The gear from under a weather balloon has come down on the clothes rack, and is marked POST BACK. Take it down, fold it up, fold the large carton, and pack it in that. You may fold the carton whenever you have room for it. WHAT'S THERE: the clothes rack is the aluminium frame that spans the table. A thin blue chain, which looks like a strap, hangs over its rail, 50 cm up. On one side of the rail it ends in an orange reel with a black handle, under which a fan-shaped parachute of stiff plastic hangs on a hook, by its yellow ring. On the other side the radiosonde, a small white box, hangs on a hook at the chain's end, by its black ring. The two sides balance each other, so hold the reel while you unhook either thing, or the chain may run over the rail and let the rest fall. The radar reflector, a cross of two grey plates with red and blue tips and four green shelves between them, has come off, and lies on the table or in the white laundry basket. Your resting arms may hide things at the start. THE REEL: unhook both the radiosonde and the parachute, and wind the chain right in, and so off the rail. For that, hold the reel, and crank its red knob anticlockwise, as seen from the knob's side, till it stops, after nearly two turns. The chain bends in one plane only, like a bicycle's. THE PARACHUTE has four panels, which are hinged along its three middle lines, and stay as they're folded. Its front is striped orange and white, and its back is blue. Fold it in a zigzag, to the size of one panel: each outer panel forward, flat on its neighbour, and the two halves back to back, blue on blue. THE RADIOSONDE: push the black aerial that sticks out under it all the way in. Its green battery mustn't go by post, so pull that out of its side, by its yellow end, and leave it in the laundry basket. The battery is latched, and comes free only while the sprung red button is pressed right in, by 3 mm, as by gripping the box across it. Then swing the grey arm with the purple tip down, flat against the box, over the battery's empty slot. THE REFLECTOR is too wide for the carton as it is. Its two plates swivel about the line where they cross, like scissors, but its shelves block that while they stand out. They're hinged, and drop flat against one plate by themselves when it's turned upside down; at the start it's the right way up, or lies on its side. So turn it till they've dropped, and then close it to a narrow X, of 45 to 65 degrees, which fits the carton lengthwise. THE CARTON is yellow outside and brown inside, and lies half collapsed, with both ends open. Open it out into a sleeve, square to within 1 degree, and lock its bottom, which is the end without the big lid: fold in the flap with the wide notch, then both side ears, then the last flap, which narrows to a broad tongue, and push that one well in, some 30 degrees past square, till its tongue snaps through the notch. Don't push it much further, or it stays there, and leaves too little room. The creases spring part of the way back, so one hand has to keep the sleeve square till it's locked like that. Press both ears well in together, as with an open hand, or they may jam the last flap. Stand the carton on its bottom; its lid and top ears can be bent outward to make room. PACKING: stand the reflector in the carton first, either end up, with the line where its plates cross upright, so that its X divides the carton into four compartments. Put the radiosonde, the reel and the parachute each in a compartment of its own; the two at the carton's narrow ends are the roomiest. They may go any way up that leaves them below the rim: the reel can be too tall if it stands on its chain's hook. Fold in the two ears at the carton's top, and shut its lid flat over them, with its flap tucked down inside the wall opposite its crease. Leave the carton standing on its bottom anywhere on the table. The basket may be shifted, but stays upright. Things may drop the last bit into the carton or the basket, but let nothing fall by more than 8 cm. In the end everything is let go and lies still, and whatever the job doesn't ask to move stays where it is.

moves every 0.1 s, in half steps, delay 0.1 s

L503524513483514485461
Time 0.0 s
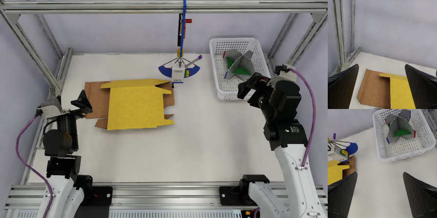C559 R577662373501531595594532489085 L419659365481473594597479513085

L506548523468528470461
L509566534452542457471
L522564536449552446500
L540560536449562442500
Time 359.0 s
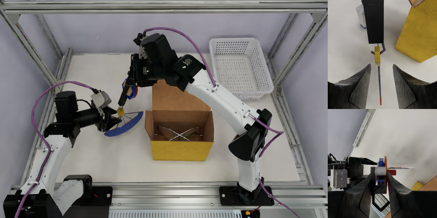C559 R470656372430556544571550550024 L458690360579536550554498416039

R501492498 L507502522502490501500
R503490499 L510506523501492503500
R503492499 L511508522501492503500
R503492499 L507506522502492501500
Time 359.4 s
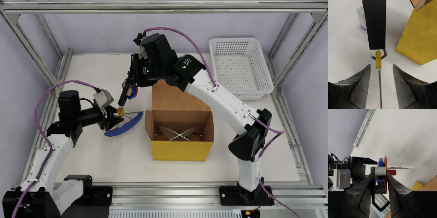C559 R470656372430556544571550550024 L460691362578536550555498416039

R502490496 L502502517502492501500
R502492496 L499500515502492501500
R502490496 L498498512502492501500
R502492496 L499498511502492501500
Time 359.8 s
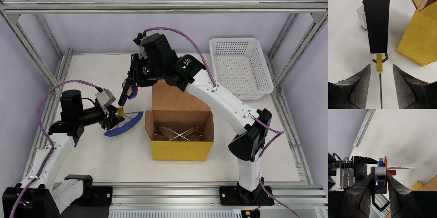C559 R470656372430556544571550550024 L461691363578537551555498417039

R502490496 L499498511502492501500
R502492496 L499498511502494501500
R502492496 L499498511502494501500
R501492498 L500498509502494501500
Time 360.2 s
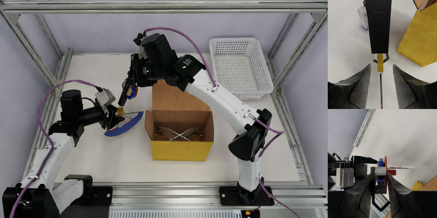C559 R470656372430556544571550550024 L461691363578536551556498417039

R501490498 L500500509502494501500
R503492499 L500500509502494501500
R503490499 L500500509502494501500
R503490499 L500500509502494501500
R502492496 L500500509502494501500
R502490496 L500498509
R502492496 L498498508
R502490496 L499498506
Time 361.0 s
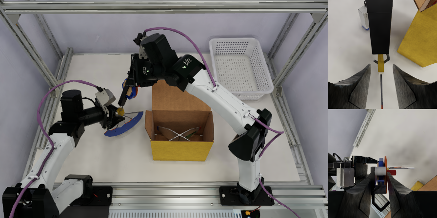C559 R470656372430556544571550550024 L461691363577536552556498417039

R502492496 L499498506
R502492496 L499498506
R503490499 L499498506
R503492499 L499498506
R503492499 L499498506
R502492496 L500498504
R502492496
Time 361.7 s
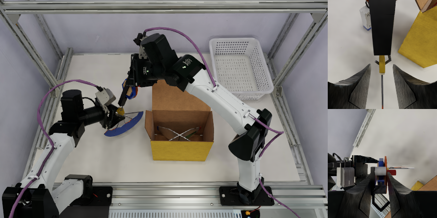C559 R470656372430556544571550550024 L461691364577536553558498418039

R502492496
R502492496
R502492496 L500500500502500501460
R502492496 L500500500502500501460
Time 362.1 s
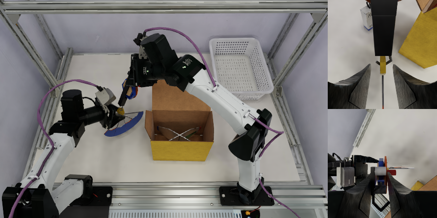C559 R470656372430556544571550550024 L461691364576536554558498419033

R501490498 L500500500500500500473
R504490497 L498500499500500500492
R503490499 L498500499500500500492
R504490497 L500500500500500500492
R502490496
R502490496
R502490496
R502490496
R502492496
R502490496
R503490499
R503490499
R503492499
R502490496
R502490496
R502490496
R502490496
R502490496
R502492496
R503492499
R503492499
R503492499
R502492496
R500492496
R502492496
R501492498
R503492499
R501492498
R502492496
R501500503496500498490
R500508509491500495490
R500516513485500490490
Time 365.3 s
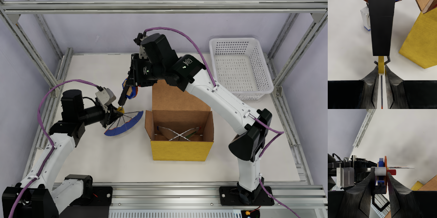C559 R470656373430556544571550549024 L461691364577536553558499418008

R495524513480500487490 L498502499
R494528512481498488490 L495508497
R497534505476500485490 L495508497
R503538499473500482490 L497508496
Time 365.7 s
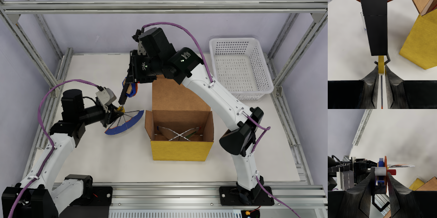C559 R470655374432561541573550547024 L462690365577535554557500418008

R508538493473500482490 L497508496
R515540483475500483490 L496508495
R520540474475500483490 L498508495
R517536475479500484490 L497508496
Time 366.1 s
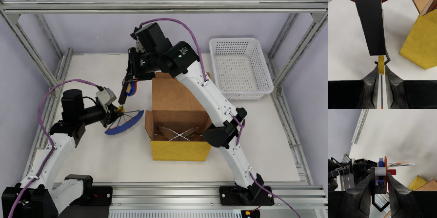C559 R470655375434565538574551544024 L462690364577535553557500418008

R516536479481498485490 L494508499
R515536481483498485490 L493508501496496503492
R512538481483496485490 L491510500496496503492
R512536481483496485490 L492508503496494503492
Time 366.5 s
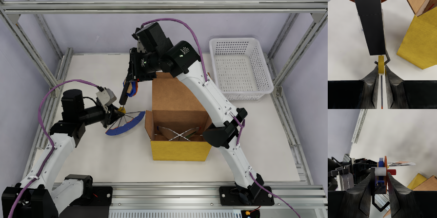C559 R470655375434566537575551542024 L462690364579534551555499416008

R511536483483496485490 L492510503496494503492
R512536481483496485490 L490510502496494503492
R510536480485496485490 L490510502496494503492
R510536480485496485490 L490508502496494503492
R509536482485496485490 L489508503496494503492
R510536485485496485490 L489510503496494503492
R509536487485496485490 L489510503496494503492
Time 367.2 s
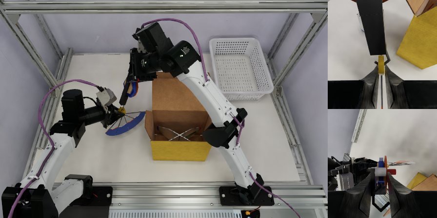C559 R471655374435566537575551542024 L463690363579534551555499416008

R509534487487496486490 L489508503498494504492
R508532488487498486490 L491508504498494504492
R508526493490498488490 L490506506498494504492
R506520497492500489490 L491500509501494503492
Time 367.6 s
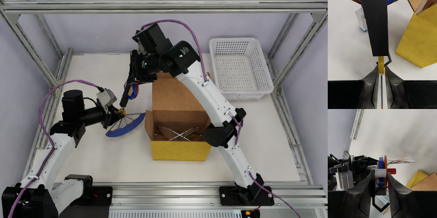C559 R471657373435569534576551541024 L463691363579536550555497416008

R505514498496500491490 L490498511503494504492
R504510502497500494490 L492496512505494503492
R503508504498500495490 L491494513505494503492
R503506504 L491494513507494504492
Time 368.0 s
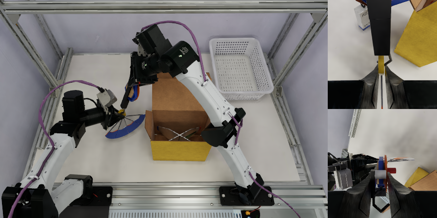C559 R472659372436570532576551540024 L462692362578537550555495417008

R501504503 L493492514507494504492
R500504504 L493492514507494504492
R500504504 L490492515507494504492
R500504504 L490492515508494502492
R500502504 L490490515508496502492
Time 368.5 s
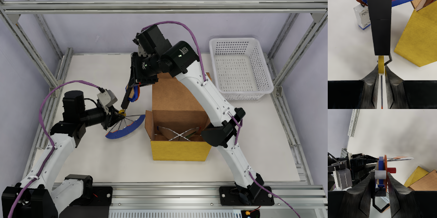C559 R472660372438572531577550539024 L462692362578537550556496417008

R494492511 L494490512506496501492
R486486518507502504490 L494488511506498501492
R486484518509502505490 L497488510507500499492
R486484518506502505490 L498488508507500499492
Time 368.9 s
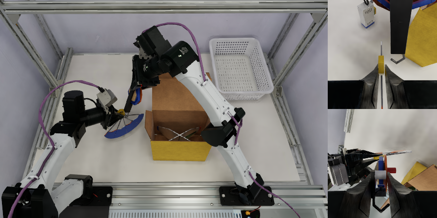C559 R474661370440574529578549538024 L461693363576538552558497418008

R485486515506500505490 L498488508507500499492
R487486511504500505490 L498488508507500499492
R487488511 L498488508507500499492
R488488510 L498488508507500499492
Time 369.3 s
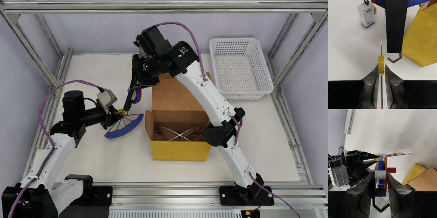C559 R474661371439574530578549538024 L461693363576538552558497418008

R488488510 L498488508507500499492
R488488510 L499488506507500499492
R490490511 L499490506
R492492507 L501492503
R495496504 L499494502
